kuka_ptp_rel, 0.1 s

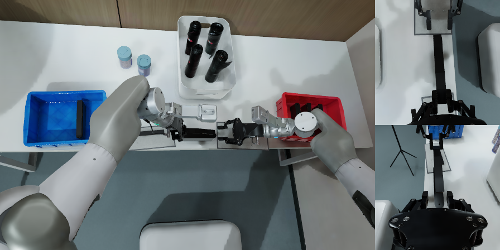R joints 70 22 -107 -36 68 -19 59, 519 -35 86, 3 87 -50, 100 -3 -1, 31. L joints -84 28 106 -58 -44 14 -56, 521 105 106, 1 -47 -88, -100 -2 0, 15. Camera 298 210 875, 29 -15 -94, -2 -99 15

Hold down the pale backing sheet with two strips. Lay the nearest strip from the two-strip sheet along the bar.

R: PTP_REL {A1 -0.08, A2 -0.93, A3 0.13, A4 1.74, A5 0.07, A6 -0.20, A7 0.89}
R: GRIP(32.0)
L: PTP_REL {A1 0.05, A2 -0.15, A3 -0.04, A4 0.00, A5 -0.02, A6 0.10, A7 0.08}
L: GRIP(10.2)
